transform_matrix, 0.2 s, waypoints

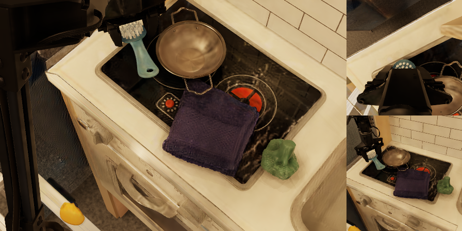R 309 171 36, 0 0 -100, 87 -49 0, 40. Camera 16 -158 612, 35 30 -89, 65 -76 0
matrix: 0.490 0.871 0.005 0.309 0.871 -0.490 0.003 0.171 0.005 0.003 -1.000 0.036; gripper: 0.040

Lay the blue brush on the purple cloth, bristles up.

matrix: 0.488 0.873 0.015 0.307 0.873 -0.488 0.006 0.172 0.013 0.010 -1.000 0.049; gripper: 0.024
